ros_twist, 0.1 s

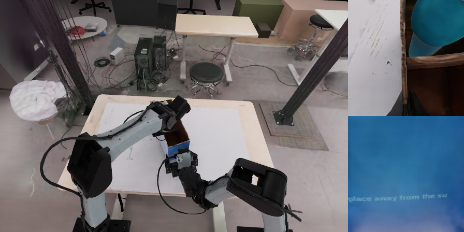R 298 35 69, 92 32 -21, 34 -94 4, 96. L 376 115 160, 51 21 -83, 37 -93 0, 3. Camera -90 50 796, 64 1 -77, 4 -100 2

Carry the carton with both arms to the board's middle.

right_twist: {linear: {x: 0.000, y: -0.001, z: -0.023}, angular: {x: 0.00, y: 0.00, z: 0.00}}
right_gripper: {position: 0.055}
left_twist: {linear: {x: -0.001, y: 0.001, z: -0.021}, angular: {x: -0.01, y: 0.00, z: 0.02}}
left_gripper: {position: 0.000}
